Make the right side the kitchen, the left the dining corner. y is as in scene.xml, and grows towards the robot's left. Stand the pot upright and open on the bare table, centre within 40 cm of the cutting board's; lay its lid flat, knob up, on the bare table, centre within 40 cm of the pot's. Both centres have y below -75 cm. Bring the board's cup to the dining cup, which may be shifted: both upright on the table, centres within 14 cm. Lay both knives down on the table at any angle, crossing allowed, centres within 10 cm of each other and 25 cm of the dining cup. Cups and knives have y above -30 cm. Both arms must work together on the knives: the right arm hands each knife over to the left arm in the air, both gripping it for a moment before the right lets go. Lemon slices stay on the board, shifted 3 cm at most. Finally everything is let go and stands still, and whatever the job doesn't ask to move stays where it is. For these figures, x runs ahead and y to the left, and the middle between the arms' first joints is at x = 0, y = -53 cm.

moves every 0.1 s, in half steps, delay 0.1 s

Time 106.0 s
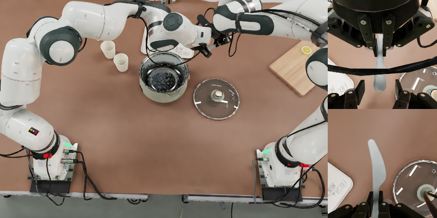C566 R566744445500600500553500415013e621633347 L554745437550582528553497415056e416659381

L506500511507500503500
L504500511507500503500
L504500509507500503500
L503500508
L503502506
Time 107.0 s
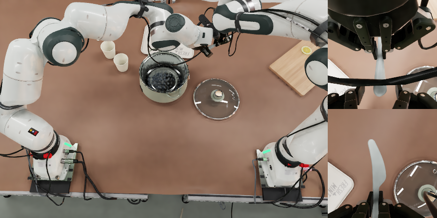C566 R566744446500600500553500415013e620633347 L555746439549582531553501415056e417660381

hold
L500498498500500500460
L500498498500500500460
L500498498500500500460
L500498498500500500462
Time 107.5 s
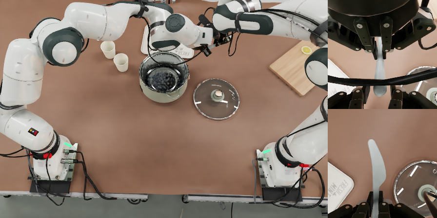C566 R566744446500600500553500415013e620633347 L555746439549582531553500415023e417660381

L500498498500500500478
L500498498500500500478
L500498498500500500478
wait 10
R498500498500500500540
R498500498500500500540
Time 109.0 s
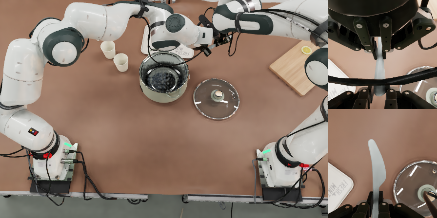C566 R566744446500600500553500415013e620633347 L555746438549582531553500415022e417660381

R498500498500500500540
R498500498500500500531
R498500498500500500518
R498500498500500500506
R500500500
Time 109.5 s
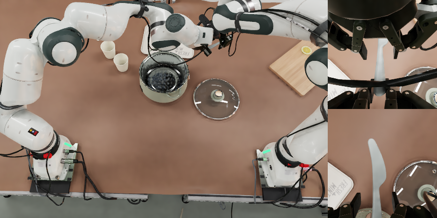C566 R566744446500600500553500415056e620633347 L555745438549582531553500415022e417660381

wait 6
R507482505 L480502490
R514462510 L464502480
R519438513500494500500 L444492472
R521418514502488502500 L431478466
R516414511502472502500 L417466483
R510416508502458502500 L410458498
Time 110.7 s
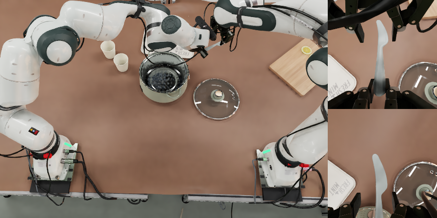C566 R567735448500600500556500417056e621633347 L548744435548582531553501415022e412655379

R493432507502448502500 L408466517498498500490
R479446510502444502500 L409478527
R465468510502442502500 L415492534
R455484510502442502500 L423502535498502498490
R448502514502442502500 L428508538
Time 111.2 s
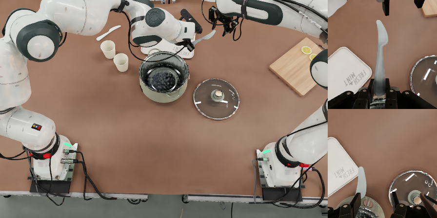C566 R564725449499600501579502439056e622632346 L532741443546583533556502417022e403648377

R444516516500442502500 L432508539498502498490
R442526519500442502500 L434508541
R441530521500444502500 L437506542498502498490
R441530521499444504500 L437506544
R439530519499444506500 L439508544498502498490
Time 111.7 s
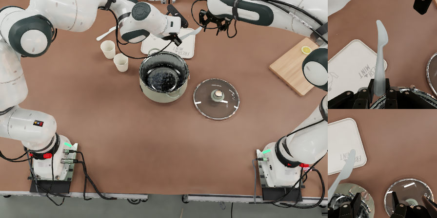C566 R555728450499600501596501471056e618634349 L518745453544584533558502418022e396647379

R436528518499444506500 L441510545
R434528516499444508500 L443512545497502496490
R431528513499444508500 L446512547
R431528511498444511500 L448514546497502494490
R430528509498444511500 L450518548497502494490
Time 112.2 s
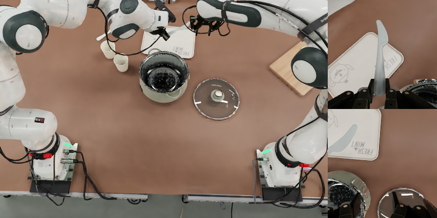C566 R546732450499600500600501505056e613638354 L504748463541585534560503420022e390647382

R432528508498444511500 L452520548497502494490
R432528508498444511500 L454522547497504492490
R432528506498444511500 L453522545497504492490
R431528503498444509500 L451522546497504492490
R431528501496444509500 L451522546497502492490
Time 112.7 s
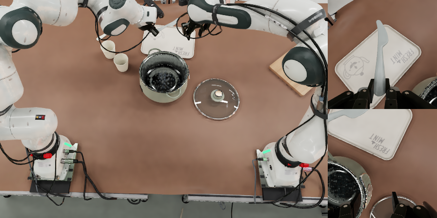C566 R536737449498600499592502539056e608642357 L491753473539586534561503421022e384648384

R431528499496444509500 L451520544499502492490
R435528498496444509500 L451520544499502492490
R436530497495444507500 L449520542499502492490
R440530495495444507500 L446520540499502492490
R442532496495442505500 L444520541499502492490
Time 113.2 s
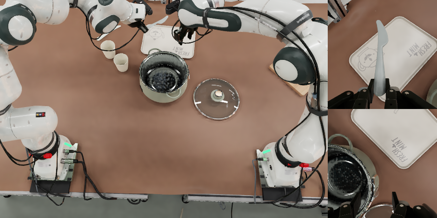C566 R526742447497600496573505568056e604646361 L477758481538586534563503422022e378651387

R444534496495442505500 L444520539499502492490
R447542498497444505500 L444520537498502490490
R449550499497446505500 L444520537498502490490
R464550503498460502500 L443520535498504490490
R475544509498472502500 L443520535499502492490
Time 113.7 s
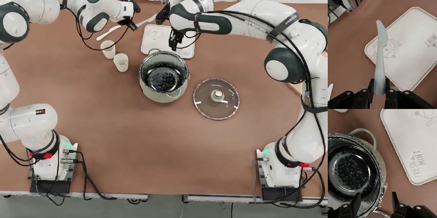C566 R517749444497600492548509588056e600651365 L462763488536587534565503424022e371653389

R484528513500484502500 L443520533499502492490
R490514514502490502500 L443520531499502492490
R492504514502492502500 L442518529501502492490
R492500512503492504500 L440518529501502492490
R492502510503494504500 L438520528501502492490
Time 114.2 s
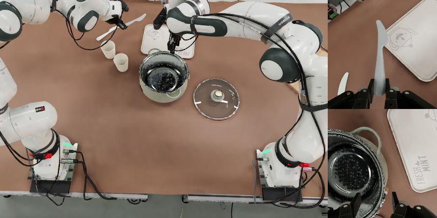C566 R516753445498600492543509590056e598654367 L447768494535588534566503425022e364655391

R494504509500494502500 L438518528500502490490
R493504507 L438520526500502490490
R495504507 L437520524500502490490
R497504505 L437520524501502492490
R498502502 L439520523501500492490
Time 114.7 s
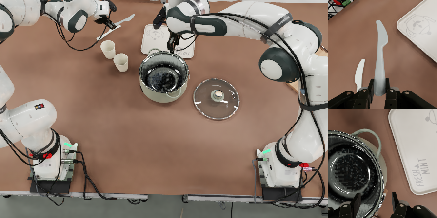C566 R516753446497600492541509591056e598655367 L431773498534588533567502426022e356658391

L440520525501500492490
L440520525501500492490
L438522528501502492490
L434524530501502492490
L435526534501500492490
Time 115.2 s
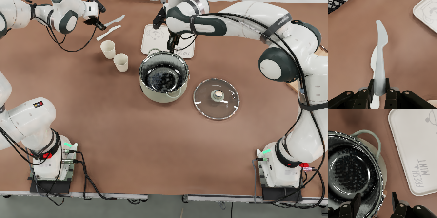C566 R515753446497600492541509591056e598655368 L416778500533588533569502427022e349661391

L436526536501500492490
L438530538501500494490
L442532539501502494490
L461526534501502494490
L471528532501502494490
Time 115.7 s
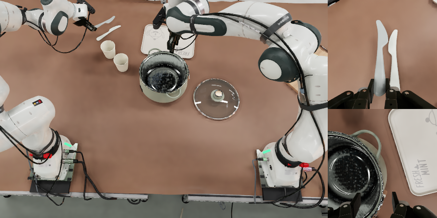C566 R515753446497600492541509591056e598655368 L402783503532589533570501428022e343666391

L479530528503502493490
L483530528503504493490
L490522524503504493490
L498522523503504493490
L502522522503502493490
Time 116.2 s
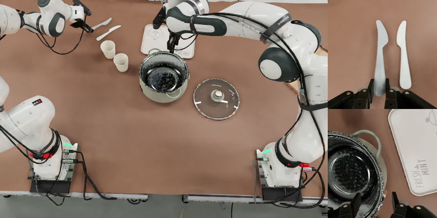C566 R515753446497600492541509591056e598655368 L398788505533589533570500428022e340670392

L504522522503502495490
L506518521503502495490
L508516523505504495490
L509516525505504495490
L509520525505504495490
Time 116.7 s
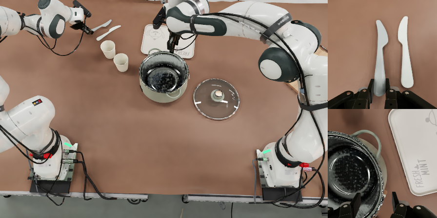C566 R515753446497600492541509591056e598655368 L397792504533589531570499428022e340672393

L509520525506502497490
L509516525508502497490
L510512523506502497490
L508508521506502497490
L508506521506502497490
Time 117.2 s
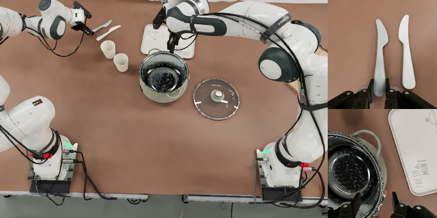C566 R515753446497600492541509591056e598655368 L397793505534589532570499428022e340673394

L508506519506502497490
L508506519506502497490
L508506519504502497490
L505504515
L504502509
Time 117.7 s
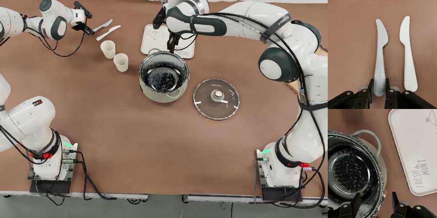C566 R515753446497600492541509591056e598655368 L398794507534588533569500428022e340674394

L501500504
hold
L500496498
L499496496
L499496496
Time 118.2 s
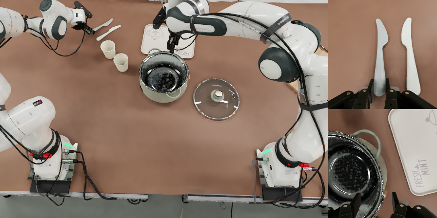C566 R515753446497600492541509591056e598655368 L398794508535587534569500428022e340676395

L499496496
L499496496
L499496496
L499496496
L499496496
L499496496500502500524
L499496496500502500524
L499498496500500500524
L499498496500500500516
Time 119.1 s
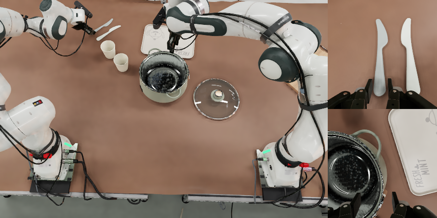C566 R515753446497600492541509591056e598655368 L399794508535587534569500428043e340676395

L497498496
L497498496
L497498496
L497500496
L499500494
L501500494
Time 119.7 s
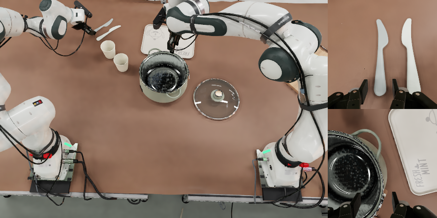C566 R515753446497600491541509591056e598655368 L398794508535587534569500428046e340676395

L501500496
hold
R494518503502498500500 L500480500
R489538506502496500500 L500462500
R485562509502494502500 L499438494498500502500
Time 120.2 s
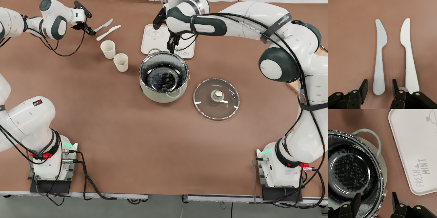C566 R516754445497600491541509591056e597656368 L399792508536587534569500428046e340674394

R478582514502492502500 L495424487495500505500
R478594514502492502500 L492416477491500508500
R480598514500494502500 L491414473490500510500
R482586513500494502500 L490414469488500512500
R484572515503494504500 L490416467488498512500
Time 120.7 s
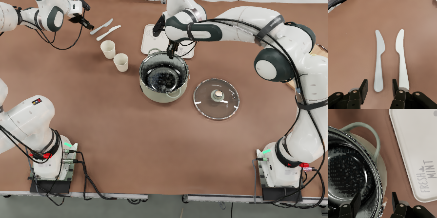C566 R515767445498600491540509591056e595659370 L399777505533589531568500427046e341664388

R484558515503494504500 L488416468488498512500
R486550513503494504500 L488416470488496512500
R486546511503494504500 L486414470490496512500
R486544511503494504500 L487414472490496512500
R486536511502494502500 L485412474490494512500
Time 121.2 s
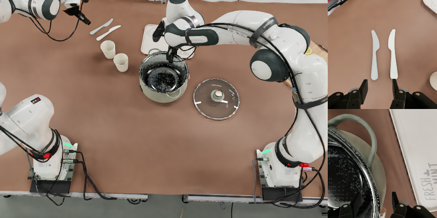C566 R515775446498600492540509591056e594662372 L398762499527593524567499426046e344653381

R488526510 L485416476492494512500
R486520511 L485434486496494509500
R486516513 L488442488496496509500
R486514513 L488448492495496507500
R486514513 L489450496497494505500
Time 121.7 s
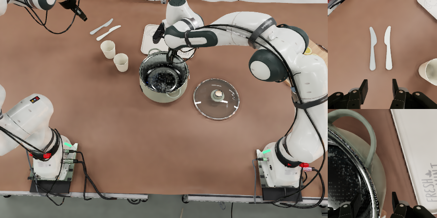C566 R515776445498600492539508592056e593663372 L397751493521596518567499426046e349646375

R486514513 L490450500499494504500
R488512510 L489458506
R489506508 L489462506
R493502505 L491464508
R496498503 L491464508500496500500
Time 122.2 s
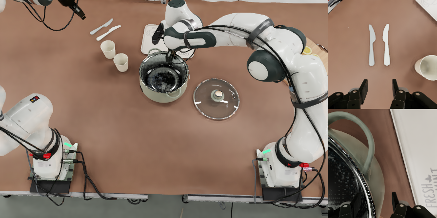C566 R513778447498600492537508592056e593665373 L397747491519597517568499427046e351643372

R498496500 L491464508
R502496498 L491462508
R501498496 L492462510
R503498495 L490468512
R503498495 L490472514
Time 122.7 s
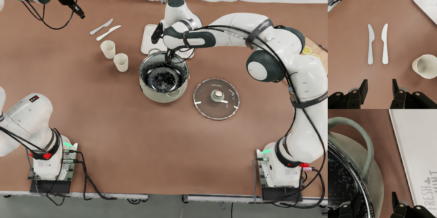C566 R513778447497600493537508592056e592666373 L397744490519597516569498427046e351641371

R504500497 L491476516
R506500497 L493478516
R506500497 L493480516
R504498497 L493480516
R504498497 L493480516
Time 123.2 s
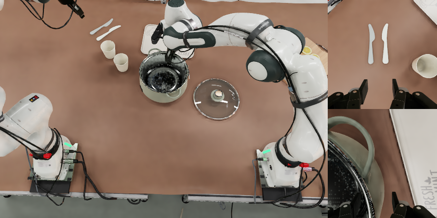C566 R513778447497600492537508592056e592666373 L396743490519597516569499427046e352641370

L495482515
L498488511
L499494506
hold
hold
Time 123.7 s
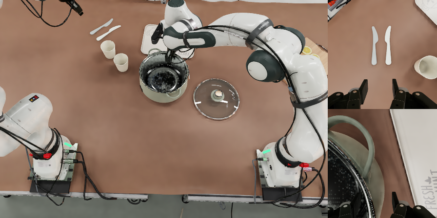C566 R513778447497600492537508592056e592666373 L395741492519597518569500428046e352641370

hold
L502502500
L502502502
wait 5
R502498500500502500460
R502500500500502500460
R502500500498502500460
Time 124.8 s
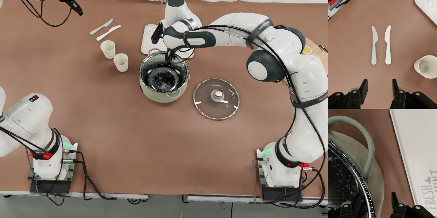C566 R513778447497600492537508592039e593665373 L395741492519597518569500428046e352641370

R502500498498500500462
R500500498500500500477 L502502502
R496500499500502502481 L502502502
R496500499500502502481
R496500499500500502481
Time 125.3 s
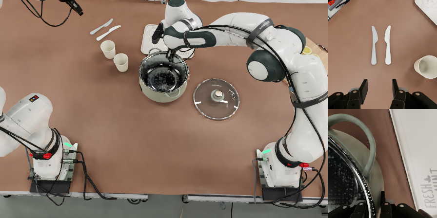C566 R514778447498600492538508592019e593665373 L396741492519597518569500428046e352641370

hold
hold
hold
hold
hold
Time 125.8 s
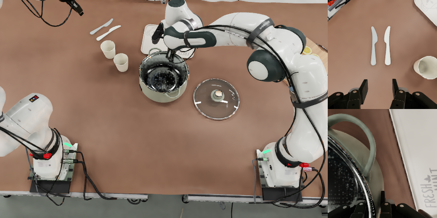C566 R514778447498600492538508592019e593665373 L396741492519597517569499428046e352641370

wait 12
R496484501
R496468501
R496452501
R496434501
R500412502
R505390505
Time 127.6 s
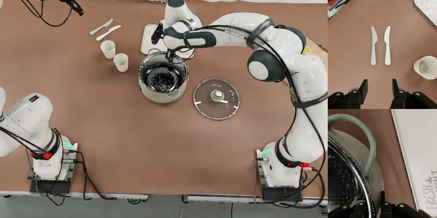C566 R512777446497600493537508593019e593664373 L396741492519597517569499428046e352641370

R521376514
R532368520
R549376534
R561388544
R571408552
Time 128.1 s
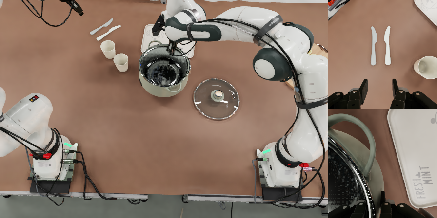C566 R516762450496600494537507593019e597660371 L396741492519597517569499428046e352641370

R576422557
R578436559
R578442559
R578446557
R576448557
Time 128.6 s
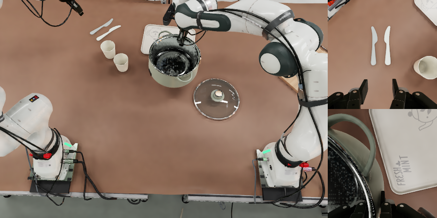C566 R529758461497600494537507593019e602658374 L396741492519597517569499428046e352641370

R576450557
R574454558
R576458557
R574462558
R576464557
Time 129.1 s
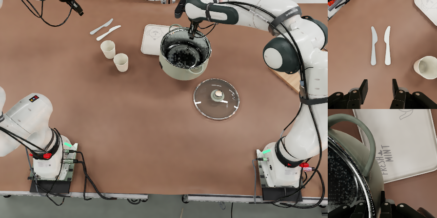C566 R542757470497600494537507593019e606658377 L396741492519597517569499428046e352641370

R576468557
R576468557
R578470557
R579470555
R581470552
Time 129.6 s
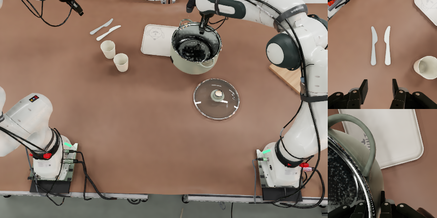C566 R556758480497600494537507593019e611659380 L396741492519597517569499428046e352641370

R582468550
R584468546
R585468543
R585468541494502499490
R587468539494502499490
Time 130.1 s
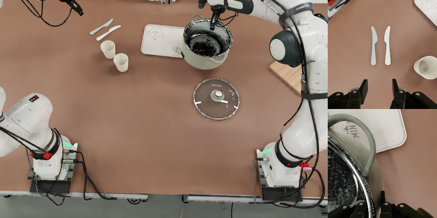C566 R571760487496600494537507593019e616661383 L396741492519597517569499428046e352641370

R588468539
R590470536
R591470532
R591470528
R592468526
